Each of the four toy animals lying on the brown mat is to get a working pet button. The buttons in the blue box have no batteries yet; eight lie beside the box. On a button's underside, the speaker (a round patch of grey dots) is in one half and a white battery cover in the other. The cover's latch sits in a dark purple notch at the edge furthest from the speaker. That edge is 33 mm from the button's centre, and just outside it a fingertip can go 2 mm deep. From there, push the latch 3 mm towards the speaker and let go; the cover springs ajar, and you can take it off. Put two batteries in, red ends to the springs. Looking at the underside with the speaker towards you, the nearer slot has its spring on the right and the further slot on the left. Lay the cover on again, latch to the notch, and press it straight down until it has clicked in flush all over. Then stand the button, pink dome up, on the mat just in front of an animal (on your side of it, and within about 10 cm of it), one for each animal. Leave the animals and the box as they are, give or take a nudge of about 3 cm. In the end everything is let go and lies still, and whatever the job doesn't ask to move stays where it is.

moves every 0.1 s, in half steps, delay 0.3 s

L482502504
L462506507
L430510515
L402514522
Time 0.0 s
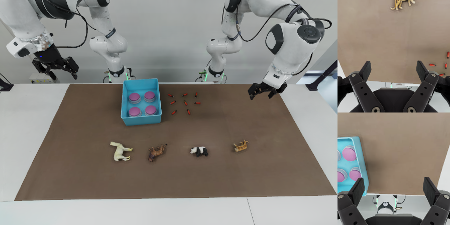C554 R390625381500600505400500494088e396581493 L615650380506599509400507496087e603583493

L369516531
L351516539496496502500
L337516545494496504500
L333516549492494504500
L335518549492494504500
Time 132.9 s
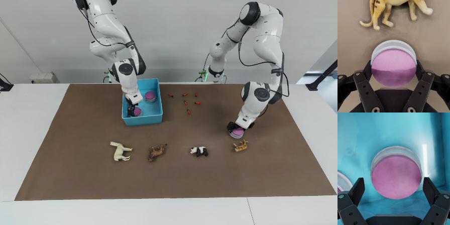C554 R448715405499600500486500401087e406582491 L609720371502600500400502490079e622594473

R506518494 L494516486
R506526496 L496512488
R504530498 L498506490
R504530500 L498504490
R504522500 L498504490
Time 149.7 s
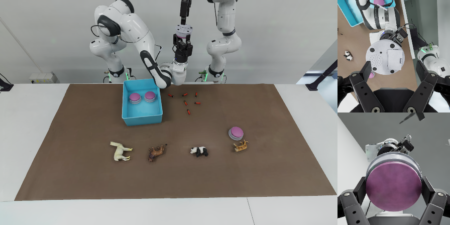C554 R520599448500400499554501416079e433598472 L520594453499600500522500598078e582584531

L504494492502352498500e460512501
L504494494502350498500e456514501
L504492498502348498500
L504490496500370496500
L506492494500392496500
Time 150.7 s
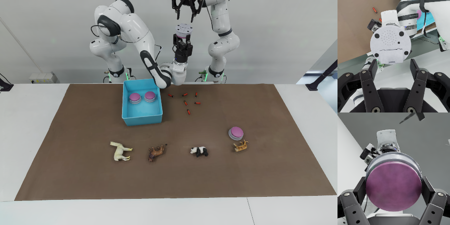C554 R520599448500400499554501416079e433598472 L521594454498600500405498532066e572588536

L502488498502494498500
L500490498
L498492498
L498494498
L498496498
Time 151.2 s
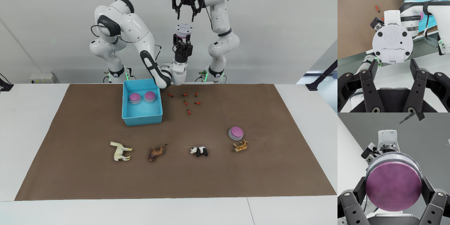C554 R520599448500400499554501416079e433598472 L521593454499600499403499526066e570589536

hold
hold
hold
hold
hold
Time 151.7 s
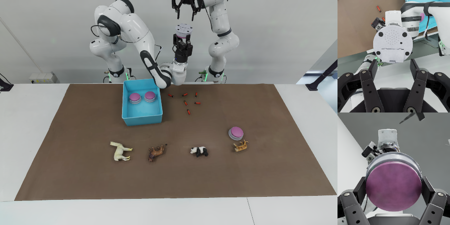C554 R520599448500400499554501416079e433598472 L521592454500600499403500525066e569589534

hold
hold
L500502504
L500502504
hold
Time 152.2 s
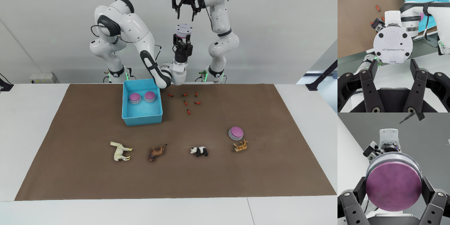C554 R520599448500400499554501416079e433598472 L521592453499600500403499525066e570589533

hold
hold
L504502498
L504502498
L508510502496498502500
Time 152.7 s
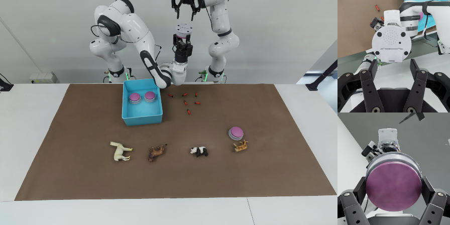C554 R520599448500400499554501416079e433598472 L521592454499600500403499526066e570589534

L512520508494498504500
L512528508492498506500
L510534508488500506500
L506536506486500506500
L504534504484500506500
L504532500486500504500
L504528498486502504500
